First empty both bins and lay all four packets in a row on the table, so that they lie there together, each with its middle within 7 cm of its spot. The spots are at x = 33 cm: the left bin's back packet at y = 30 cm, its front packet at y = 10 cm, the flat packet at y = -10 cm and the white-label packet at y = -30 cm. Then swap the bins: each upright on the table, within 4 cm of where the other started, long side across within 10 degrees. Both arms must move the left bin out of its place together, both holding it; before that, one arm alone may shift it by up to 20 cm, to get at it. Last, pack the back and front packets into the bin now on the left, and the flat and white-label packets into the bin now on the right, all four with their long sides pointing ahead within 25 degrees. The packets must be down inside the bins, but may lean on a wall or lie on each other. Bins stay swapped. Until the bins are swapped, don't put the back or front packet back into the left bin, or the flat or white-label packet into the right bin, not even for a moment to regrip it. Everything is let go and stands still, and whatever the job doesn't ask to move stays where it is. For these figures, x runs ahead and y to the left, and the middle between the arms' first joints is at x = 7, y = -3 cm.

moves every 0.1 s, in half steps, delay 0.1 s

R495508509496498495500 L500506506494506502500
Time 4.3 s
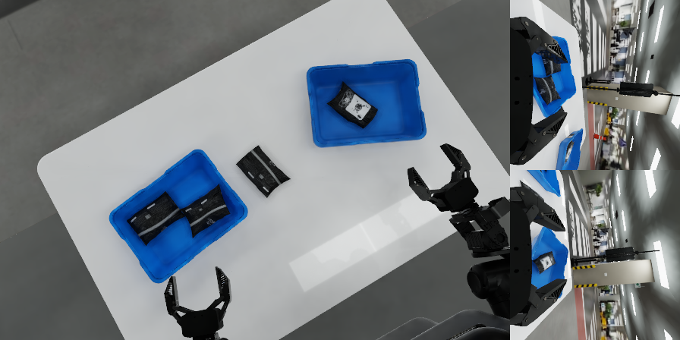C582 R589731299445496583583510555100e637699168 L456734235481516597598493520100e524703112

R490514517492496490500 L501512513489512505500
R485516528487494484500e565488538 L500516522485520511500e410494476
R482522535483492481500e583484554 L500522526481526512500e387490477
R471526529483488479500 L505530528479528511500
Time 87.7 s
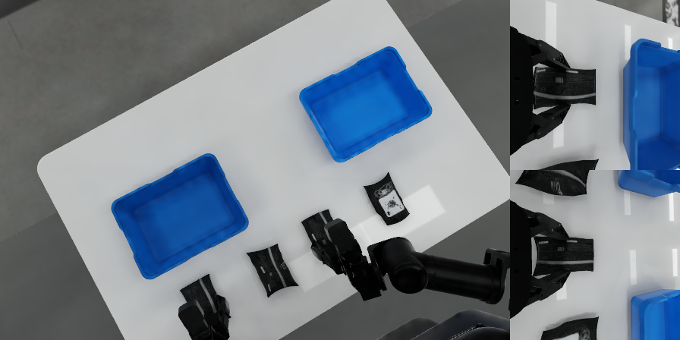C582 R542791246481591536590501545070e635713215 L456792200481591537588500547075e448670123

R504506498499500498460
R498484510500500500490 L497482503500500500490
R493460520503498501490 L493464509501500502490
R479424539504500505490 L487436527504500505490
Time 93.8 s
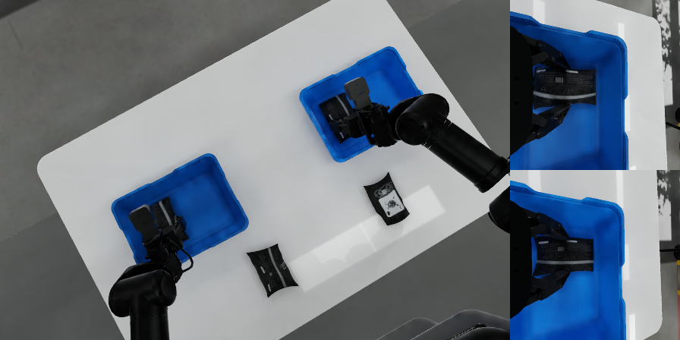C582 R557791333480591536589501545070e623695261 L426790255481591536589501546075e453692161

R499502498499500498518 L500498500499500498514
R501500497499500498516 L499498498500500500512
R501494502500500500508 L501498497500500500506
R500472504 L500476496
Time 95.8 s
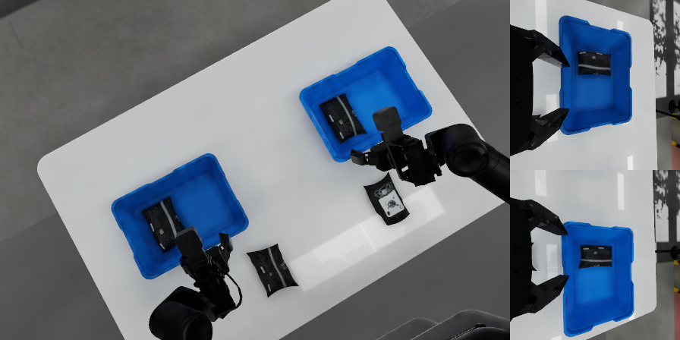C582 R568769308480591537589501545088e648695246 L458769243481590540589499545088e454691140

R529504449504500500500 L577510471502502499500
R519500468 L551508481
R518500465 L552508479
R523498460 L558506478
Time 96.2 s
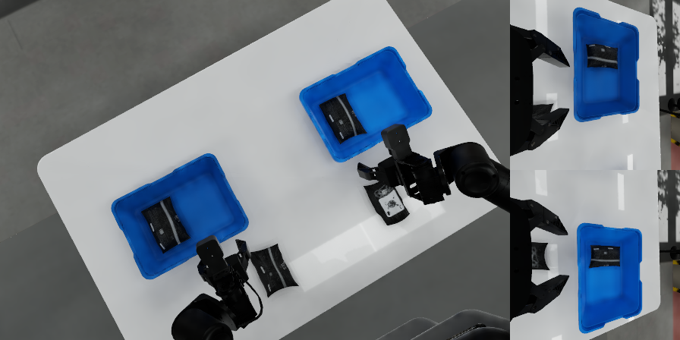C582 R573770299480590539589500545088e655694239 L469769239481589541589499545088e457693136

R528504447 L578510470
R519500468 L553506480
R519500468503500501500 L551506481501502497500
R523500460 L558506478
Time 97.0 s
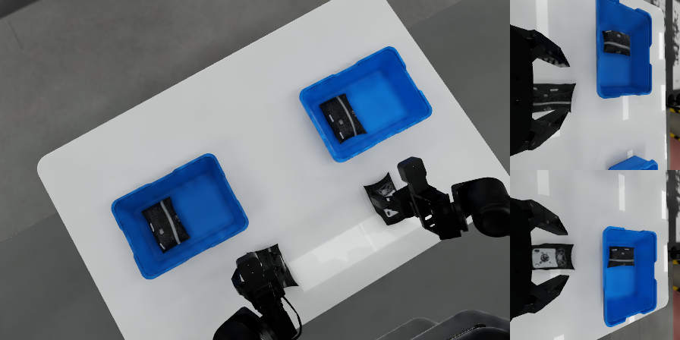C582 R581772281479589540589500546088e666688228 L490771231481589542590498544088e466699130

R514500477 L541506485
R510500483 L532504489
R509498490 L526502489
R508496492 L520502492
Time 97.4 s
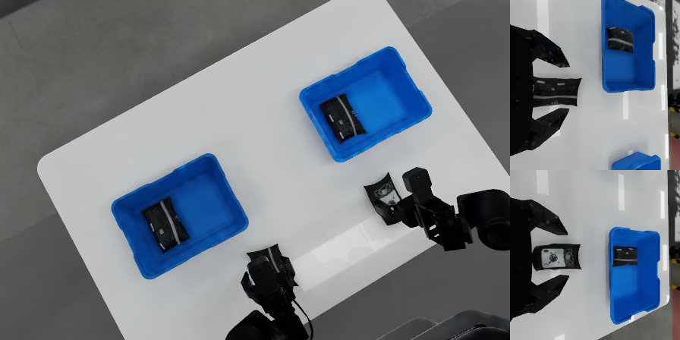C582 R583773276480589541589500545088e669685224 L496772229481589542590498544088e469700129

R507496495 L518502492
R505496496 L518502492502500499500
R505498496 L518502492
R505498496 L520504492
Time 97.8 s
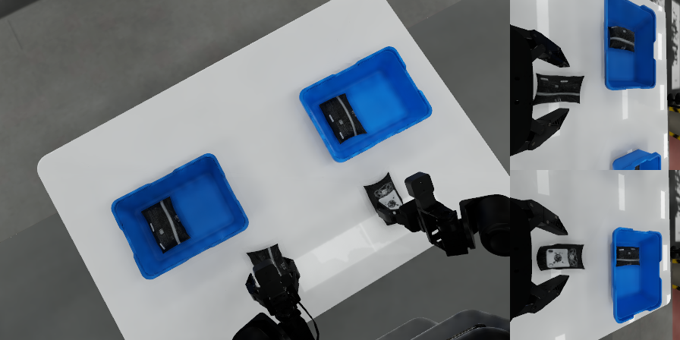C582 R584773273480589541589500545088e670684222 L499772228481588543590498544088e470701128

R504496500 L513502495
R502496506 L507502497
R501496508
R501496508
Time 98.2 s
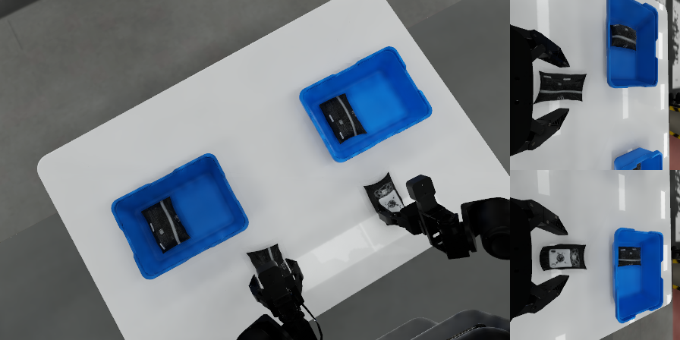C582 R585773272480589541589500545088e671684221 L501773227481588543590497544088e471701128

R501496508
R499496509
R500496506
R500496504
hold
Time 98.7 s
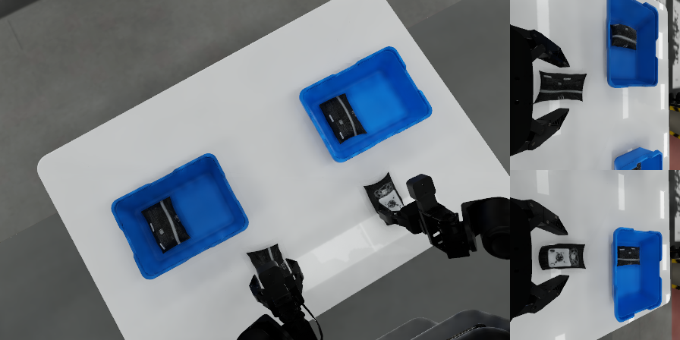C582 R585773273480589541589500545088e671684221 L501773227482588543590497544088e471702128

hold
hold
R504516494497498499511 L502516495496502502511
R506532489495498498511 L504532490494502500511
R512550482492498497509 L506548489491502499509
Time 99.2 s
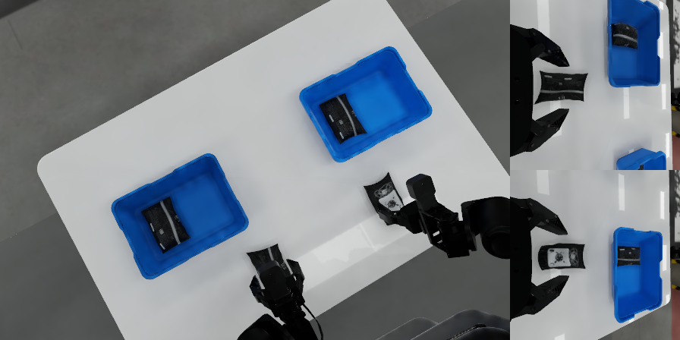C582 R585774273480589541589500545092e671684221 L502775226482589542590498543092e472702128

R510554483490498498505 L502550490491502499505
R509542485492498497500 L501538493494502500500
R504534494 L498532496
R500532496 L500530500
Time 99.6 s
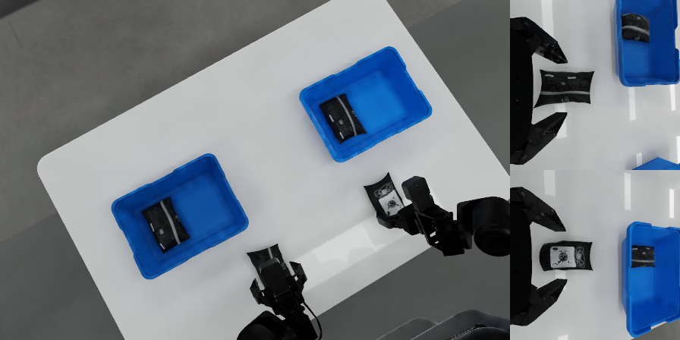C582 R587783270481591536588500547099e669686221 L503783224483591538591500542100e474704129

R500530496 L497526499
R500518496 L498514501
R500514496 L498512501
R499516498 L499514503
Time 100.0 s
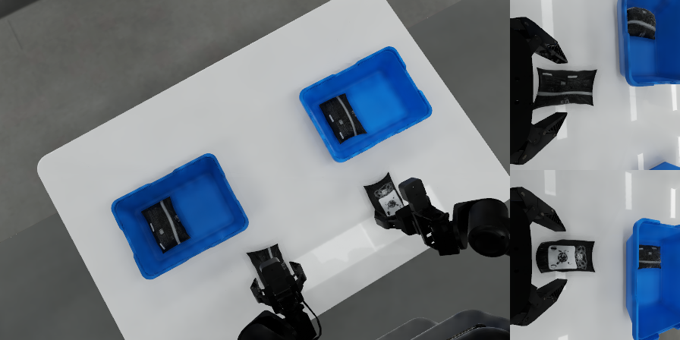C582 R587788270481591536588500547099e668688221 L503788224483591537591500542100e475705130

R499518498 L498516501
R499516498 L498514501
R498516496 L496514502
R498514496 L496512502
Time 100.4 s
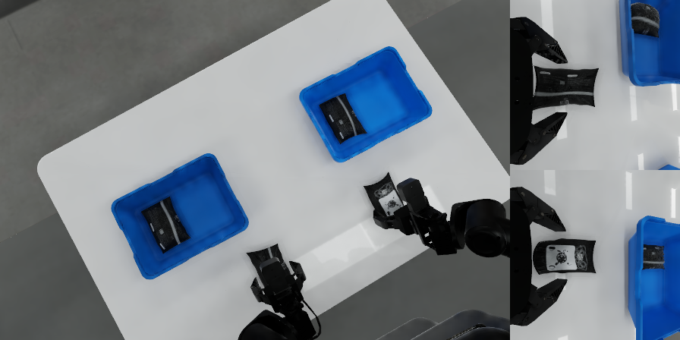C582 R587791270481591536588500547099e667690220 L503791224483591537591500542100e476705130

R501508497 L496506502
R501504497
hold
hold
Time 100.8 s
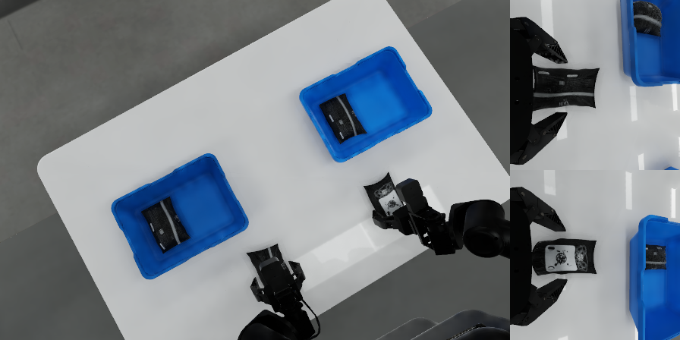C582 R587792270481591536588500547099e666690220 L503792224483591537591500542100e476706130

R501504497
R501504497
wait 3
R500500500500500500460 L500500500499500498460
R500500500500500500460 L500500500499500498460
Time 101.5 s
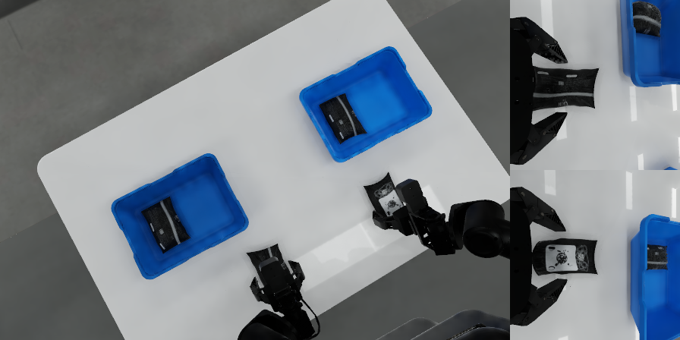C582 R587792269481591536588500547097e666690220 L503792224483591537591500542098e476706130

R500500500500500500460 L497500499500500500460
R500500500500500500460 L499500498500500500460
R500500500500500500460 L498502496498500501460
R500500500500500500460 L498502496498500501460
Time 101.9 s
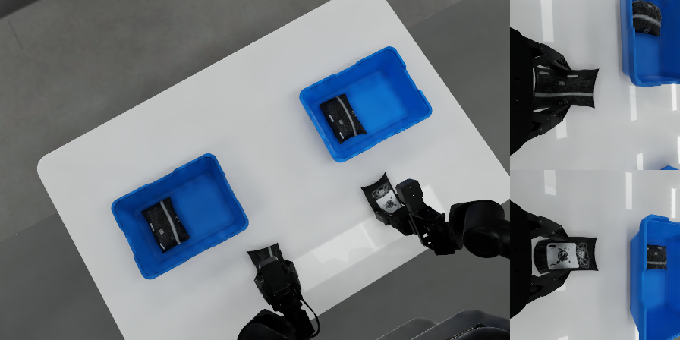C582 R587792270481591536588500547063e666690220 L503792225483591538591500542070e476706130

R500500500500500500460 L501502497498500501460
R500500500500500500460
R496478510 L496480506502500499490
R489456520503500501490 L493458514
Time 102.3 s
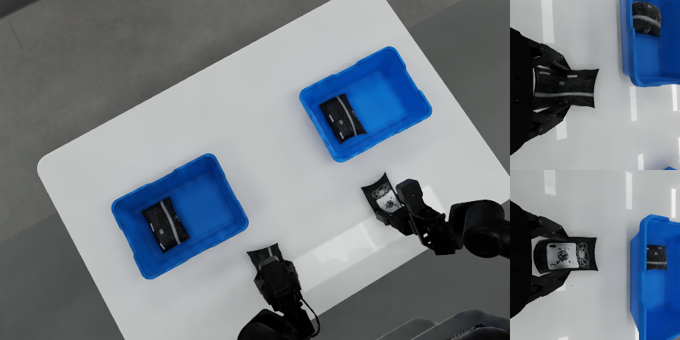C582 R587792269481592535588500547063e666690220 L503791224483591537591500542070e475705131

R479422543508500503490 L486426529507500501490
R475404549508500503490 L484404541510500502490
R473400565510500504490 L476400547509500501490
R473404570509500505490 L472404553509500501490
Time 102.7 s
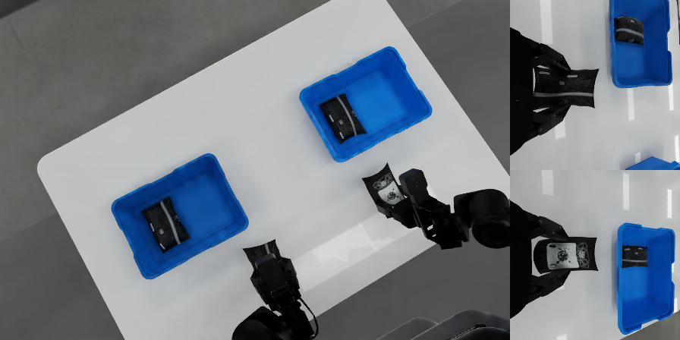C582 R584777276480590538589500546063e667687225 L500778228483591539591499542070e472704132

R483432574505500502490 L459430554508498503490e488500522
R492458579 L456454551e489502526
R498472579 L454466547
R500482578 L447478550
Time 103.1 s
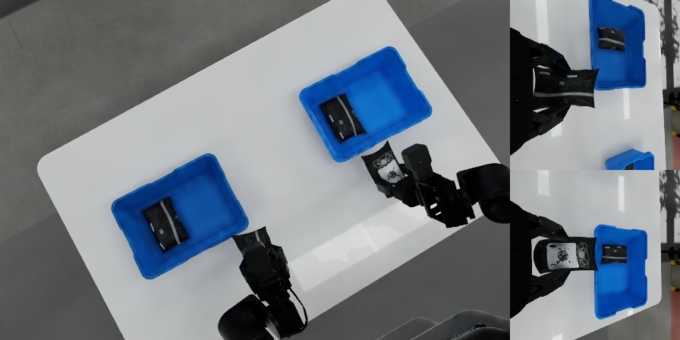C582 R581766290479589539589500546063e666686233 L492766237482589541591499542070e468703137

R500492580 L444490549500498500490
R503498576499500498490 L444494547
R502496547 L465492532
R501494549 L467494531
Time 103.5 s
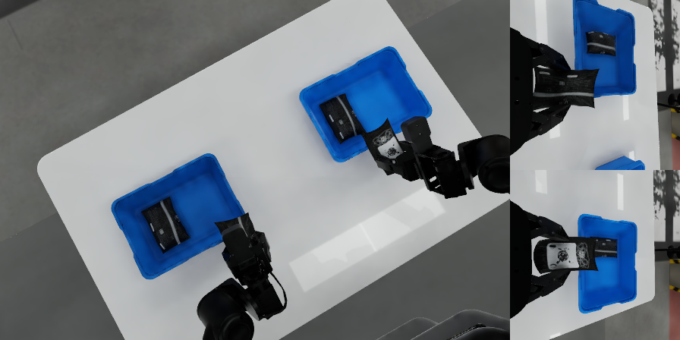C582 R582765304480589540589500546063e661686241 L482765246482590540590499543070e464702144

R500500558497500499490 L460498538499498498490
R502496579 L444494549
R498496548 L465492532
R502496547498502501490 L469494530500498500490
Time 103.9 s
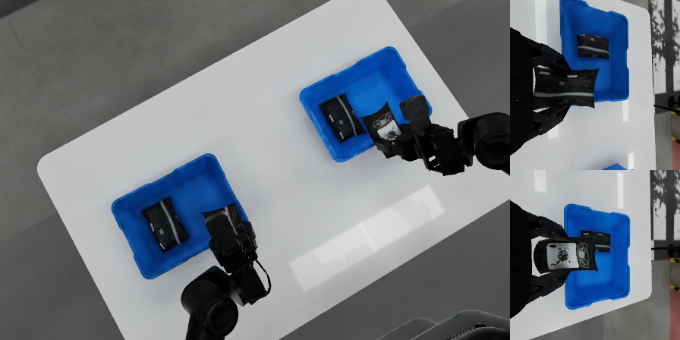C582 R582765315480590539589500546063e657686248 L474765252482590540590499544070e462701150

R501500560 L460498538
R503496581 L446494548498498501490
R500496548 L467494529
R501498545499500498490 L472498531
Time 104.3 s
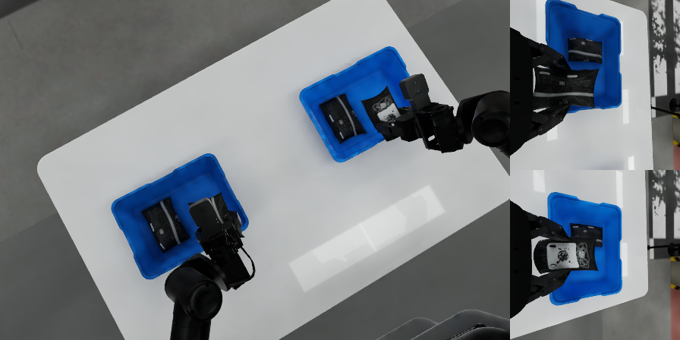C582 R583765327480590538589500546063e651686254 L465765258481591538589500545070e460700156

R501504560 L463508537
R502500579498502501490 L447506546500498500490
R500498548 L468500528
R500518537 L479520522
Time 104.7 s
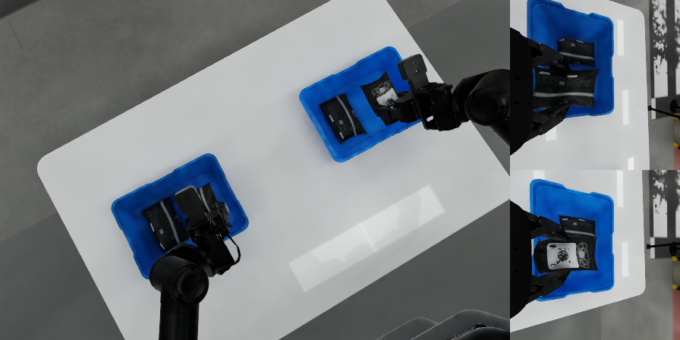C582 R583766338481591536589501546063e644685260 L457767265482591537589499545070e459699163

R499544539 L481546523
R500548543 L479552522498500501490
R500550526 L488550513
R499554509 L499548507
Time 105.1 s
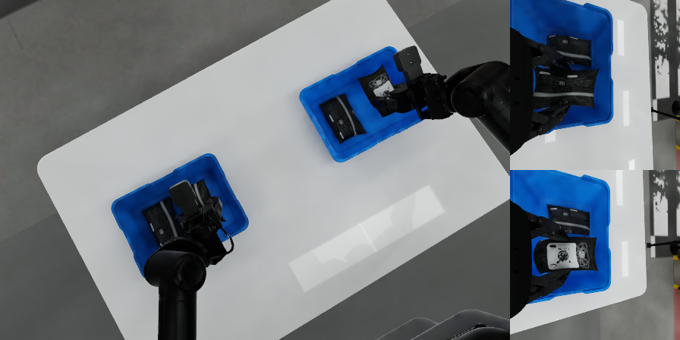C582 R583774346481591536589501546063e638686264 L453776268482591536589500545070e460699167

R501552497 L503544503
R500540500 L505536502
R499526503 L503524503e515512505
R499520503 L503520503e515512505
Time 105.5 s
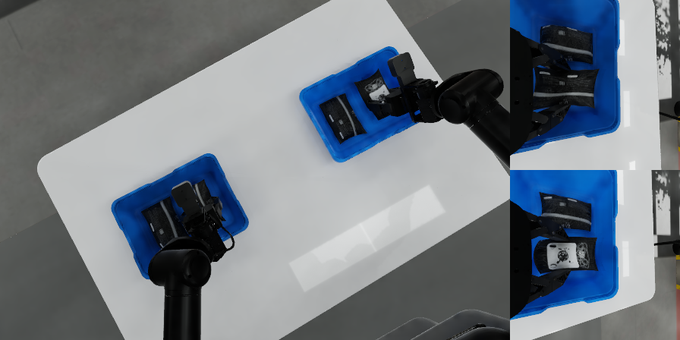C582 R583784346481591536589501546063e635688264 L452784268482591536589500545070e462700168

R499518503 L504516505
R499516503 L502514504
R499514503 L504512505
R497512503 L504510505
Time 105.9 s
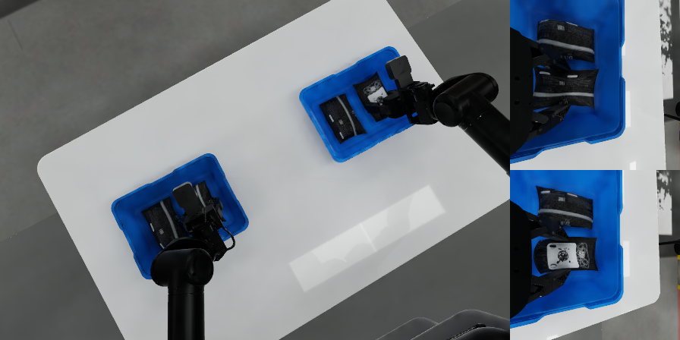C582 R583788346481591536589501546063e633689264 L452788268482591536589500545070e464702169

R498512501 L504510505
R496512502 L502510506
R499508503 L504506505
L502500506
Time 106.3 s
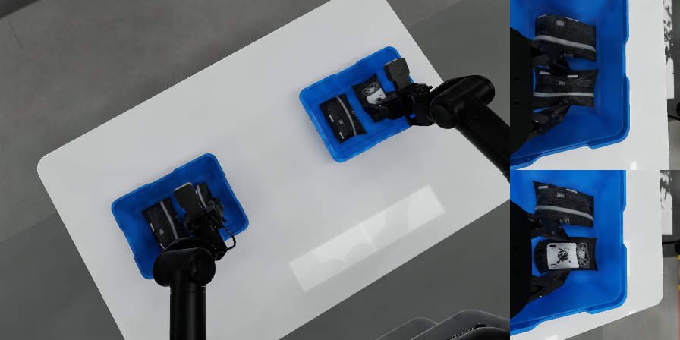C582 R583791346481591536589501546063e632690264 L453791268482591536589500545070e464702169

R500498504 L502498506
R499498503 L502498506
L502498506
L502498506
L504498505
L503498503
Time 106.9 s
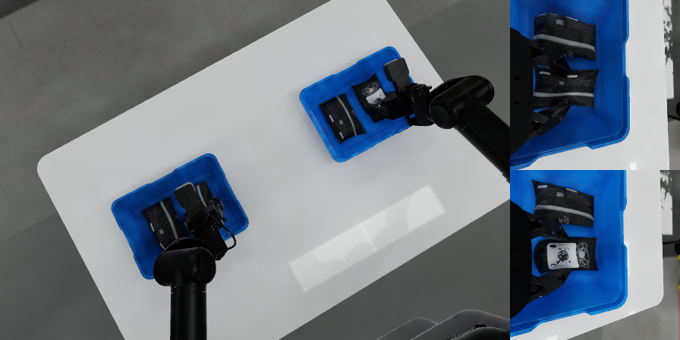C582 R583791346481591536589501546063e631690264 L453791269482591536589500545070e465702170

hold
hold
hold
R500500500499500498525 L500498500500500500519
R500498500499500498525 L500498500500500500519
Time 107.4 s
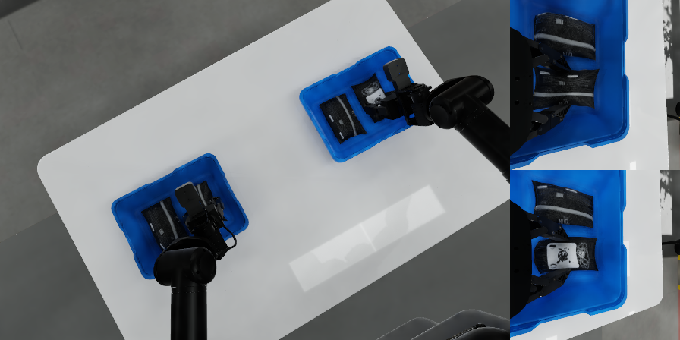C582 R583791346481591536589501546064e631690264 L453791269482591536589500545071e465702170

R498498501500500500522 L500498500500500500516
R499498498500500500510 L500498500500500500508
R501478497 L500476500
R502458499 L499456498
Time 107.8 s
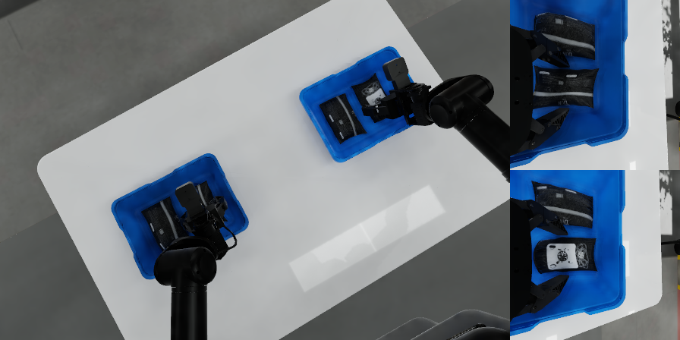C582 R583790346481591536589500546088e632689264 L453789269482591536589500545088e464702169

R502426504 L496426500
R500404500 L499406498
R507398491505500502500 L504398490508500503500
R514402477509500505500 L510402476511500506500
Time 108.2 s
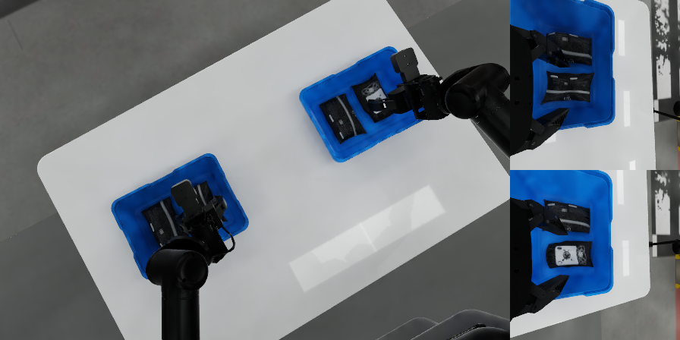C582 R583774345481591537589500545088e639685263 L454774268481591537589500546088e462700166

R528422452511498506500 L524422449516500508500
R535432438516498508500 L535430438522500511500e508504388
R540444423518498508500e610462416 L542444424522500512500e514498377
R542448418518496508500e602448411 L543444426524500512500
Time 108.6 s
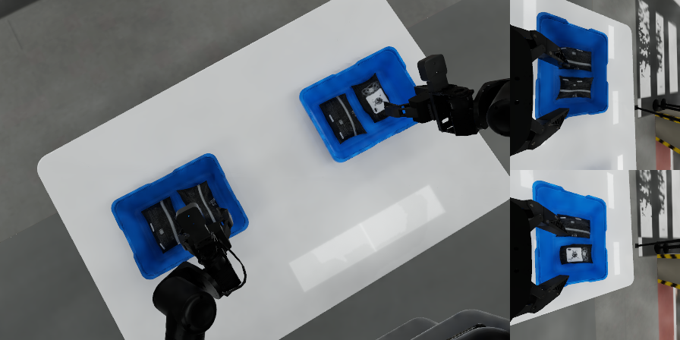C582 R589757336476585546589501545088e657679253 L458757258474584548589500546088e461699148

R541448416518498508500 L545446421522500512500
R543448415518498508500 L545444421524500512500
R530474447510498504500 L531470450513502505500
R516494481 L515496479
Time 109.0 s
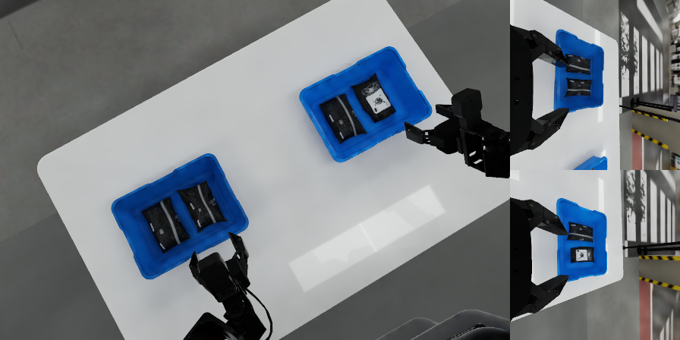C582 R596747321470577556588501547088e674672235 L466745244467572562588500547088e462693126

R503498503
R503500501
hold
hold
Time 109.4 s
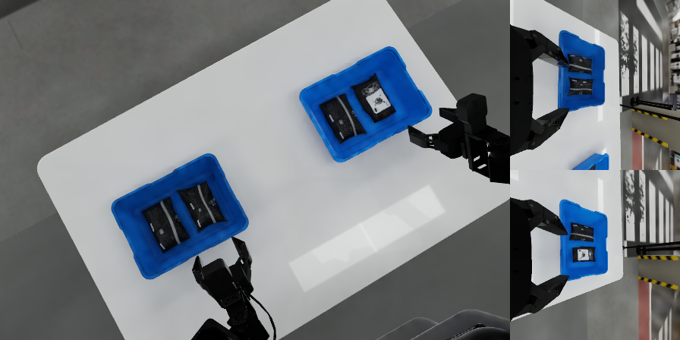C582 R597746320469576557588501547088e675671231 L467745243468572562589500547088e462692124

hold
hold
hold
hold
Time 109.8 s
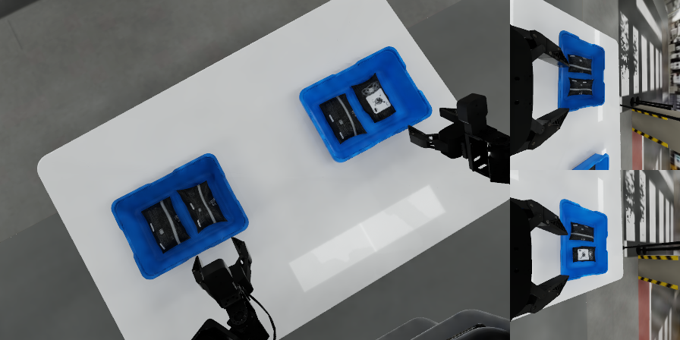C582 R597746320470576557588501547088e675671231 L467745243467572562588500547088e462692124

hold
hold
hold
hold
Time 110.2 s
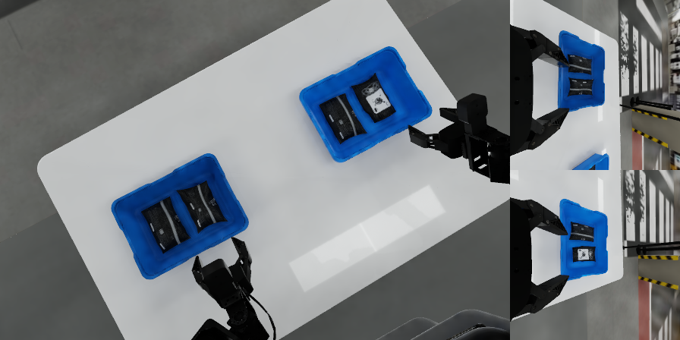C582 R597746320470576557589501547088e675671231 L467745243467572562588500547088e462692124

hold
hold
hold
hold
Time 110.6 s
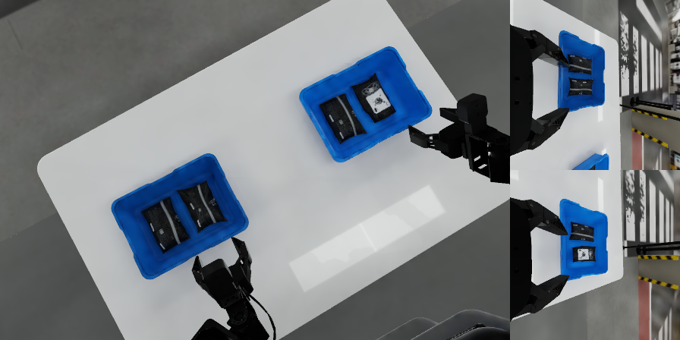C582 R597746320470576557589501547088e675671231 L467745243467572562588500547088e462692124

done
